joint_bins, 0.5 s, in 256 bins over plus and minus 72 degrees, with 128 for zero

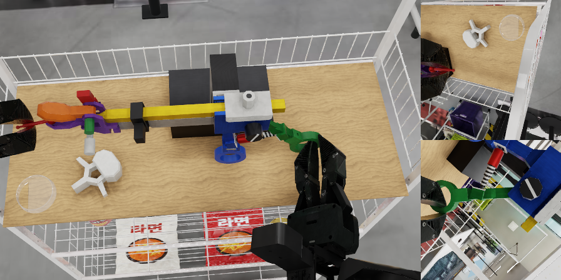R joints -28 -37 73 -105 -30 33 -70, 535 -147 110, 98 -15 -11, -4 -73 68, 8. L joints -88 70 -95 -121 -151 -46 30, 540 249 220, 53 -26 -81, 85 18 49, 2. Camera 239 38 774, 43 -3 -90, -8 -100 0

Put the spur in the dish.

127 127 128 127 128 131 128 55 128 128 128 128 128 128 129 0
